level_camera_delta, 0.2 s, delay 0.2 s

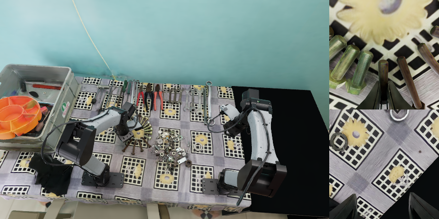R 316 793 384, -10 99 12, 82 1 58, 57. L -201 952 406, -2 100 -3, 62 -1 -78, 9. Camera 977, 1 85 53, 100 -1 0

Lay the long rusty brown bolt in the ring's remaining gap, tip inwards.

R500500500500500500501 L503503506503503498491
